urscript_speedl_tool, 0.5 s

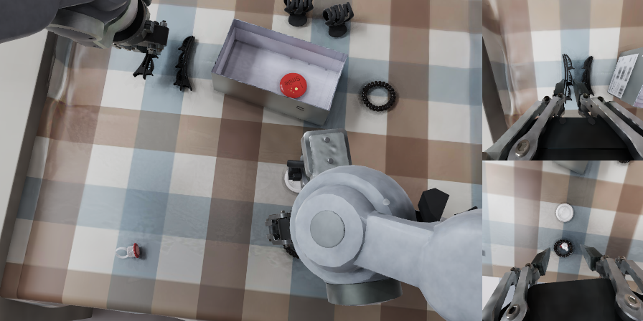R 84 681 86, -1 99 12, 99 -1 14, 63. L -148 701 363, 4 97 24, 99 0 -15, 18. Camera 745, -1 97 25, 100 1 0

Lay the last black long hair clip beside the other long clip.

speedl(in_tool([-0.005, -0.001, 0.002, 0.01, 0.00, -0.01]), a=5) # right
rq_move(72) # right
speedl(in_tool([-0.001, -0.001, 0.001, 0.00, 0.00, 0.00]), a=5) # left
rq_move(246) # left
